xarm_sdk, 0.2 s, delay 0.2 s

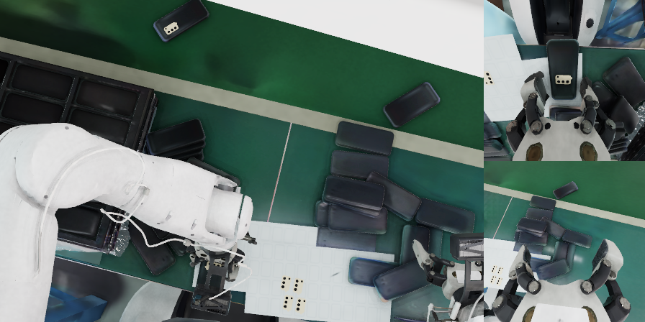R 354 -349 163, 78 22 -58, 27 -96 0, 120. L 206 52 18, -37 -1 -93, -5 100 0, 65. Camera 237 2 1148, 17 4 -99, 24 -97 0
right.set_servo_cartesian([353.7, -348.8, 163.3, 179.9, -54.4, 15.9])
right.set_gripper_position(850)
left.set_servo_cartesian([206.3, 52.1, 17.6, 179.8, -22.0, -177.3])
left.set_gripper_position(457)

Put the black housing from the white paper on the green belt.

left.set_servo_cartesian([205.6, 52.5, 10.1, 180.0, -22.3, -177.5])
left.set_gripper_position(328)
